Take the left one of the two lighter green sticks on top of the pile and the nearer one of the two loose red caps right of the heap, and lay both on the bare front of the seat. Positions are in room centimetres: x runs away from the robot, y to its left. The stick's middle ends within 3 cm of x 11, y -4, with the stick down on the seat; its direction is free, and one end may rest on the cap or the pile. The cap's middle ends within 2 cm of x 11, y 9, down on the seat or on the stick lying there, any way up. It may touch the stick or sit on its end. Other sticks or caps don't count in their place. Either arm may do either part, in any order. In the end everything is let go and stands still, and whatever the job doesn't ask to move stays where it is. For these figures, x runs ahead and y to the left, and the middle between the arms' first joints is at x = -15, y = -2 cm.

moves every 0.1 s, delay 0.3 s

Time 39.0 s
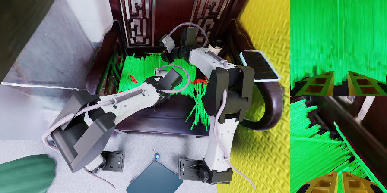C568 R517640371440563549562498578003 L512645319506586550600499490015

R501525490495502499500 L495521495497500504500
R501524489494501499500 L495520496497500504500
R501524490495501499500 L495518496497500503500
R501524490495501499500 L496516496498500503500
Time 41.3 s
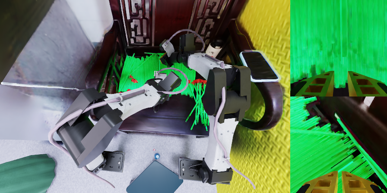C568 R517645371439562550562498578003 L511650318504588548600501490015

R502521489493501498500 L501500503
R502521490494501498500 L502499506
R502520490494501498500 L503499509
R502521489494501498500 L504497511
R502521489493501498500 L505496512
R502521489493501498500 L506496512
R502521490494501498500 L505496510
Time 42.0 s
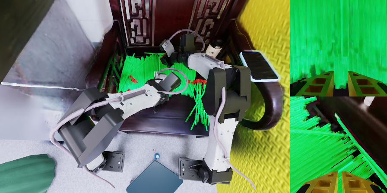C568 R517645371439562550562498578003 L511651318503588547600502490015

R502520490494501498500 L504496508
R502521489493501498500 L502496507
R502521489493501498500 L502496507
R502521490494501498500 L502496507
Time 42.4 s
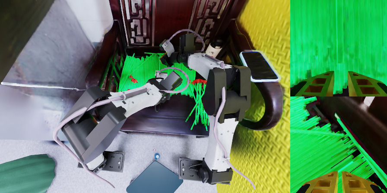C568 R517645371439562550562498578003 L512651319503588548599502490015

R502521490494501498500 L502496507
R502521490493501498500 L502496507
R502521489493501498500 L501496505
R502520490494501498500 L501496504
R502521490494501498500 L501496504
R502521490494501498500 L501496504
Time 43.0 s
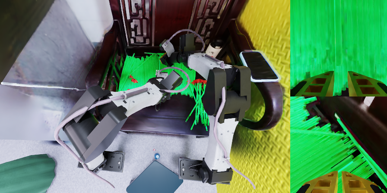C568 R517645371439562550562498578003 L513651320503588548599502489015

R502521489493501498500 L501496504
R502521489493501498500 L502496504
R502521490494501498500 L502496504
R502520490494501498500 L501497504
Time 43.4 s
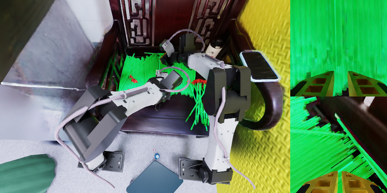C568 R517645371439562550562498578003 L512651320503588547599502489015

R502521489493501498500 L501497504
R502521489493501498500 L501497504
R502521490494501498500 L501497504
R502520490494501498500 L501496504
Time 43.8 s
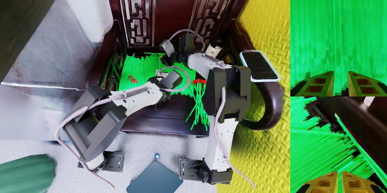C568 R517645371439562550562498578003 L513651320503588547599502489015

R502521489493501498500 L501496504
R502521489493501498500 L501497504
R502521490494501498500 L501497504
R502520490494501498500 L501497503
R502521489493501498500 L501496503
R502521489493501498500 L501496504
R502521490494501498500 L500496504505499499500
R502521490494501498500 L500496504509499498500
R502521489493501498500 L499496504510499499500
R502521489493501498500 L495496500509499500500
R502520490494501498500 L494496498506499501500
R502521490494501498500 L494496498504499501500
R502521489493501498500 L494496498503499502500
